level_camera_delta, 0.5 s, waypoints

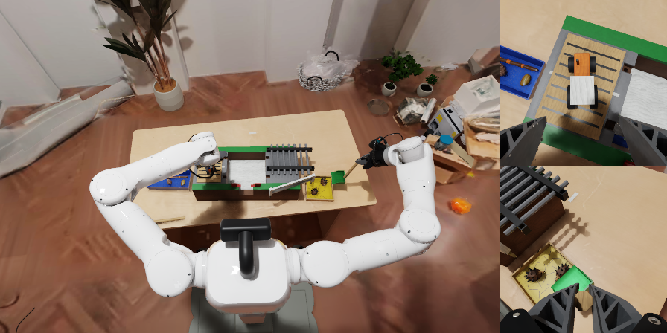R 433 1059 652, -46 80 39, 75 12 65, 12. L -195 1035 639, -12 93 35, 95 0 32, 62. Camera 1273, -2 86 52, 100 2 0

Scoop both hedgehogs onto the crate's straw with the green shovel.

R482510519502535503488 L500500500
